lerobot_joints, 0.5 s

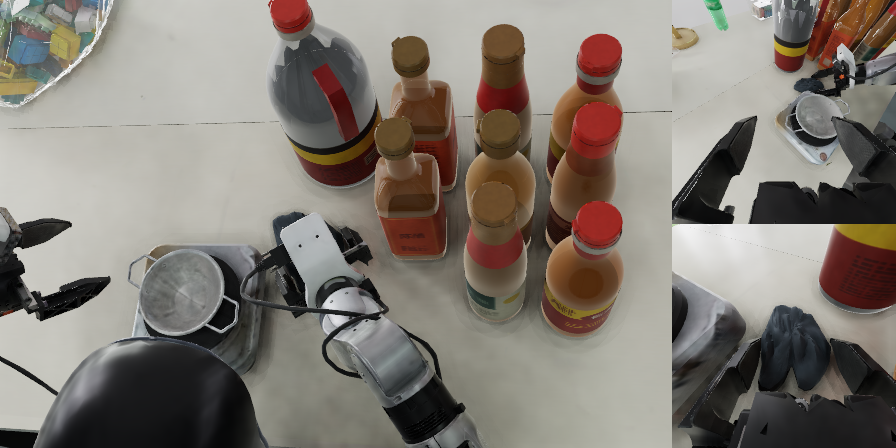R joints -25 -3 31 -17 22 61 -13, 309 53 14, 68 49 -55, 57 -82 -1, 73. L joints -78 128 -92 -14 -83 4 -52, 235 249 168, 59 -58 -56, -67 -74 7, 81. Camera 8 -181 840, 37 23 -90, 13 -97 -19
{"right_j1.pos": -25.4, "right_j2.pos": -3.5, "right_j3.pos": 30.6, "right_j4.pos": -16.8, "right_j5.pos": 21.8, "right_j6.pos": 60.8, "right_j7.pos": -12.9, "right_grip.pos": 89, "left_j1.pos": -77.8, "left_j2.pos": 128.0, "left_j3.pos": -92.4, "left_j4.pos": -14.4, "left_j5.pos": -82.7, "left_j6.pos": 3.8, "left_j7.pos": -51.5, "left_grip.pos": 99}

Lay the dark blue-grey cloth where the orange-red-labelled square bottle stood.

{"right_j1.pos": -19.6, "right_j2.pos": -13.9, "right_j3.pos": 33.0, "right_j4.pos": -27.5, "right_j5.pos": 23.9, "right_j6.pos": 61.6, "right_j7.pos": -6.7, "right_grip.pos": 61, "left_j1.pos": -77.8, "left_j2.pos": 128.0, "left_j3.pos": -92.4, "left_j4.pos": -14.4, "left_j5.pos": -82.7, "left_j6.pos": 3.8, "left_j7.pos": -51.5, "left_grip.pos": 100}
